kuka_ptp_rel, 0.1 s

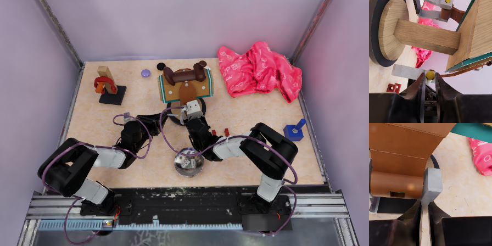R joints 51 101 40 41 44 -2, 355 -59 88, 96 9 -27, 16 -95 27, 8. L joints -32 86 20 54 -9 -100, 336 82 130, 90 -39 -21, 25 5 97, 12. Camera -161 -26 951, 49 2 -87, 0 -100 -3

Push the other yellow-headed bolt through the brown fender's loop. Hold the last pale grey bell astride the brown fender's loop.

R: PTP_REL {A1 0.01, A2 -0.09, A3 0.02, A4 -0.12, A5 0.01, A6 0.01}
R: GRIP(0.0)
L: GRIP(0.0)
